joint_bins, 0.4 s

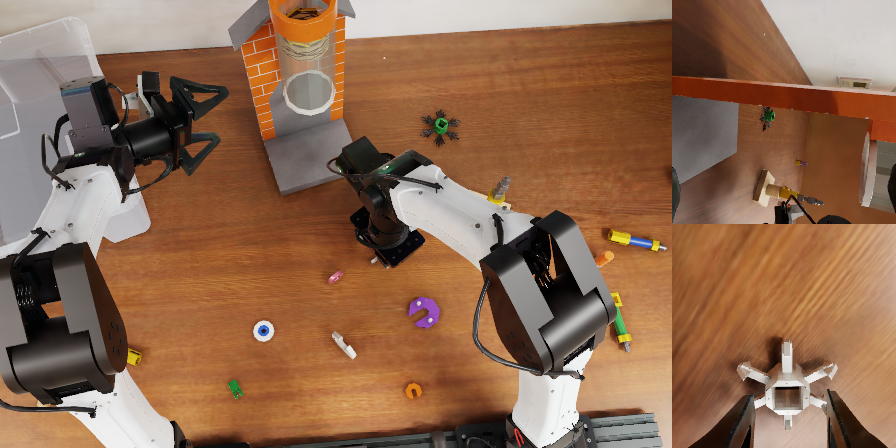R joints 29 114 77 -54 1 84, 313 -75 28, -1 -1 -100, -82 -57 1, 34. L joints 7 111 77 -6 59 -52, 492 170 172, 49 -80 -33, 17 -29 94, 99. Camera 23 29 893, 37 -3 -93, -8 -100 0

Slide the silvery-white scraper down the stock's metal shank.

129 133 127 132 130 127 85 128 128 128 128 128 128 254
